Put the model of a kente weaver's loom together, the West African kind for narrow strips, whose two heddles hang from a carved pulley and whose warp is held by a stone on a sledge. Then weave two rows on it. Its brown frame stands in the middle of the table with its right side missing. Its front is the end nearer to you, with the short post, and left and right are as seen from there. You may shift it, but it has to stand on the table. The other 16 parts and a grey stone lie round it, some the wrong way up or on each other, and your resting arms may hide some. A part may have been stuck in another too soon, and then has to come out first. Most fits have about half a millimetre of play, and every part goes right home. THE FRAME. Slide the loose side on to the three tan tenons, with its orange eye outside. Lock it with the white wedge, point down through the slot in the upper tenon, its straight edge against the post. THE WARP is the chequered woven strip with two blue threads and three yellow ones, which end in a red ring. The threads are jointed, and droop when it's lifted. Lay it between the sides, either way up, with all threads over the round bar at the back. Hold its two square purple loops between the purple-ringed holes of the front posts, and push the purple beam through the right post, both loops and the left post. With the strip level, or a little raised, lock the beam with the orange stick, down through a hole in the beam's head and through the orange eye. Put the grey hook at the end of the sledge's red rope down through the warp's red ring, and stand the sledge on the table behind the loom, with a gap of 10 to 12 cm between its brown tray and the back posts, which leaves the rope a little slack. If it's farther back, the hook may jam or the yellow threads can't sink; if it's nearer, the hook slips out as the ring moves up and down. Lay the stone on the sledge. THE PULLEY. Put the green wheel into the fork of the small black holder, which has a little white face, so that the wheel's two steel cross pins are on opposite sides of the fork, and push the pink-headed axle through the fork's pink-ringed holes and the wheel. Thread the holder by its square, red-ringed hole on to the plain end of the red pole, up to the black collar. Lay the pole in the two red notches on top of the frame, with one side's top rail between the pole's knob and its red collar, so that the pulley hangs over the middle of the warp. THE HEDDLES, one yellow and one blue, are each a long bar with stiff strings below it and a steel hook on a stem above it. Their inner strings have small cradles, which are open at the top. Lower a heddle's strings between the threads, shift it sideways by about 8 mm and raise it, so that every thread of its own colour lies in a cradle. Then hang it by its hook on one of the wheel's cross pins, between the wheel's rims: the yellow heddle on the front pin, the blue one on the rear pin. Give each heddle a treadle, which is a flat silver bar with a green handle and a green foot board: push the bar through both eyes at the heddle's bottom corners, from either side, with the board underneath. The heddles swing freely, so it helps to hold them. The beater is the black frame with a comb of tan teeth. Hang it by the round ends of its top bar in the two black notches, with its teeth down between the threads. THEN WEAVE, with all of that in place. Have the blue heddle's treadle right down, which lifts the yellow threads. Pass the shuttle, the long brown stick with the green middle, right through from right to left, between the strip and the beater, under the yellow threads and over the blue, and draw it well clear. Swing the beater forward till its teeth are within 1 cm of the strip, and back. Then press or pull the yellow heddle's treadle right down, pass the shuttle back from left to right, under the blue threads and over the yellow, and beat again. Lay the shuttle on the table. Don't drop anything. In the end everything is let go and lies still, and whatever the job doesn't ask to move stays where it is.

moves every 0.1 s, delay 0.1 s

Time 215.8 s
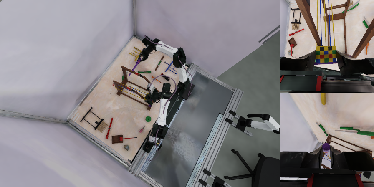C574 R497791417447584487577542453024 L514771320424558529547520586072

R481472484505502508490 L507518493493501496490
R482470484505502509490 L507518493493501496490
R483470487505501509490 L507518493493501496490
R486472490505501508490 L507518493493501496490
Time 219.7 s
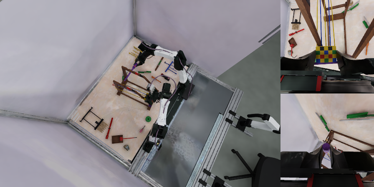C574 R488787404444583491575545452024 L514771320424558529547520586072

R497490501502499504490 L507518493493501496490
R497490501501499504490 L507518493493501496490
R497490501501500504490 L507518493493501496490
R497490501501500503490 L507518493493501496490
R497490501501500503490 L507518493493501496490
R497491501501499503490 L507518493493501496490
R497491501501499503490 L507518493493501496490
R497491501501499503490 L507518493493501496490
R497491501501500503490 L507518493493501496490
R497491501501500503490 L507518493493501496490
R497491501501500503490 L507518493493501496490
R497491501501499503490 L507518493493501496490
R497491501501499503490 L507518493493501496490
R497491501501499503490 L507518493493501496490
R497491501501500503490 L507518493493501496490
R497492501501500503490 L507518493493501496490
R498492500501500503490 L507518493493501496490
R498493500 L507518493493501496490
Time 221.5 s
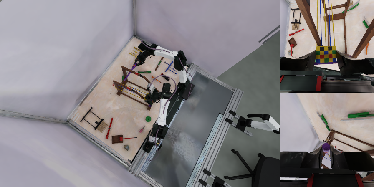C574 R488786404443582491575547452024 L514771320424558529547520586072

R498494500 L507518493493501496490
R498496500 L507518493493501496490
R498498500 L507518493493501496490
R498498500 L507518493493501496490
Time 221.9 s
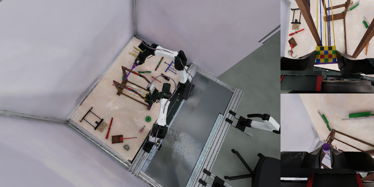C574 R488785405442581492574548453024 L514771320424558529547520586072

R498498500 L507518493493501496490
R499498500 L507518493493501496490
R498498500 L507518493493501496490
R499498500 L507518493493501496490
R499498500 L507518493493501496490
R499498499 L507518493493501496490
R499498499 L507518493493501496490
R499498499 L507518493493501496490
R499498499 L507518493493501496490
L507518493493501496490
R499498499 L507518493493501496490
R499498499 L507518493493501496490
L507518493493501496490
L507518493493501496490
L507518493493501496490
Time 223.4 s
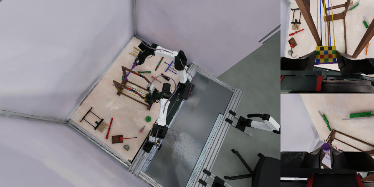C574 R488784405442581492574548453024 L514771320424558529547520586072

L507518493493501496490
L507518493493501496490
L507518493493501496490
L507518493493501496490
R501501494 L507518493493501496490
R502501489500500501490 L507518493493501496490
R503500484 L507518493493501496490
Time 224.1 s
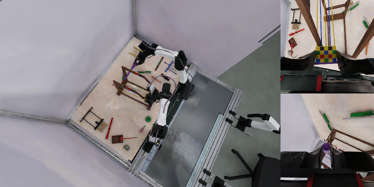C574 R487784404441580492573549453024 L514771320424558529547520586072

R504501483501500501490 L507518493493501496490
R502502485 L507518493493501496490
R501504487 L507518493493501496490
R499506488 L507518493493501496490
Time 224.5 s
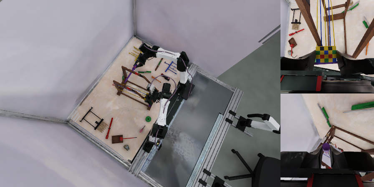C574 R488782398439579491573551455024 L514771320424558529547520586072

R498506489 L507518493493501496490
R496507490501502498490 L507518493493501496490
R495506490501503498490 L507518493493501496490
R494507491502503498490 L507518493493501496490
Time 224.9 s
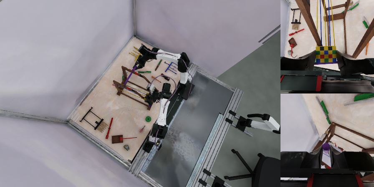C574 R487781392438578490573552455024 L514771320424558529547520586072

R494507491502503498490 L507518493493501496490
R494506492502503498490 L507518493493501496490
R496507494501503498490 L507518493493501496490
R497506496501503498490 L507518493493501496490
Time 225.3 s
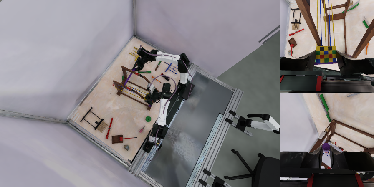C574 R484780387438578490573552455024 L514771320424558529547520586072

R498506500502503498490 L507518493493501496490
R498507500502503498490 L507518493493501496490
R497506499502503498490 L507518493493501496490
R496505498502502498490 L507518493493501496490
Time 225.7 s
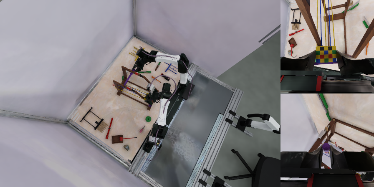C574 R483780385438578490573552455024 L514771320424558529547520586072

R497505498502502498490 L507518493493501496490
R497505501502502498490 L507518493493501496490
R498505504502503498490 L507518493493501496490
R499505506502503499490 L507518493493501496490
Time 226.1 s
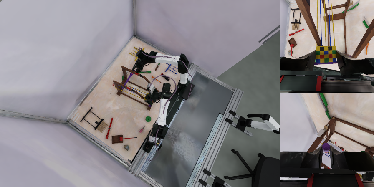C574 R482780383439578490573551455024 L514771320424558529547520586072

R499505506502503499490 L507518493493501496490
R499505506502502499490 L507518493493501496490
R499505506502502498490 L507518493493501496490
R500505505502502498490 L507518493493501496490
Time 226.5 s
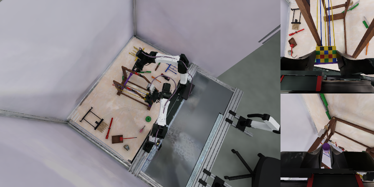C574 R482780383439578490573551454024 L514771320424558529547520586072

R500505505502502498490 L507518493493501496490
R500505505502502498490 L507518493493501496490
R500506505502502498490 L507518493493501496490
R500506505502502498490 L507518493493501496490
R500505505 L507518493493501496490
R500505504 L507518493493501496490
R500505504 L507518493493501496490
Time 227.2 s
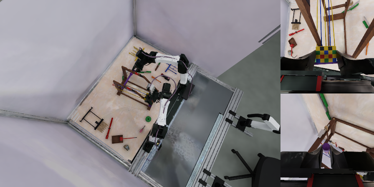C574 R482780384439579491572552454024 L514771320424558529547520586072

R500505504 L507518493493501496490
R500505504 L507518493493501496490
R500505504 L507518493493501496490
R500504503 L507518493493501496490
R500504502 L507518493493501496490
R499504502 L507518493493501496490
R499504501 L507518493493501496490
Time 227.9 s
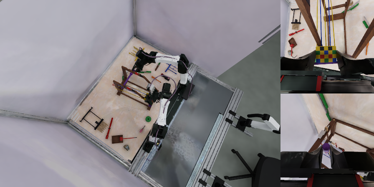C574 R482781384439579493572552454024 L514771320424558529547520586072

R499503501 L507518493493501496490
R499503501 L507518493493501496490
R499503501 L507518493493501496490
R499503501 L507518493493501496490
R499503501 L507518493493501496490
R499503501 L507518493493501496490
R500504501 L507518493493501496490
R500505500 L507518493493501496490
R501506500 L507518493493501496490
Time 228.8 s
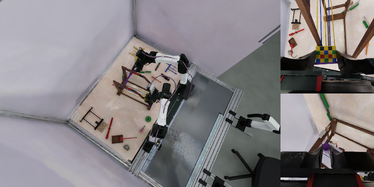C574 R482780385439579493572552454024 L514771320424558529547520586072

R501506500 L507518493493501496490
R501506500 L507518493493501496490
R501506500 L507518493493501496490
R501506500 L507518493493501496490
R501506500 L507518493493501496490
R501506500 L507518493493501496490
R501505500 L507518493493501496490
R501504500 L507518493493501496490
R501503500 L507518493493501496490
L507518493493501496490
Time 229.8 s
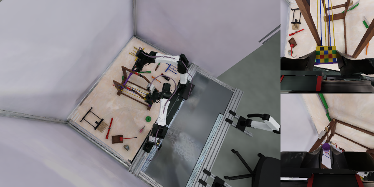C574 R482781385439579493572551454024 L514771320424558529547520586072

L507518493493501496490
L507518493493501496490
R500498500 L507518493493501496490
R501495500 L507518493493501496490
R501492500 L507518493493501496490
R500488500 L507518493493501496490
R499485501 L507518493493501496490
